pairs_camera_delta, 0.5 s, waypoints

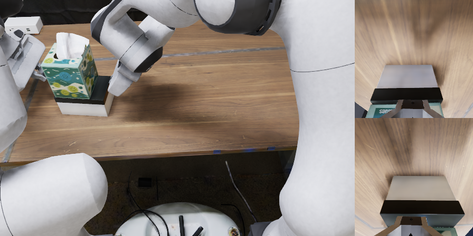R -206 -124 942, -62 47 63, -8 75 -65, 0. L -431 -137 947, 64 51 58, 6 -78 62, 0. Camera 745, -1 -64 -76

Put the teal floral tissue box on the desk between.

R: position x=-27 y=-38 z=-54 rotation rx=+0.3 ry=+1.4 rz=-3.1 | L: position x=-2 y=-40 z=-55 rotation rx=-1.5 ry=-2.7 rz=+1.6
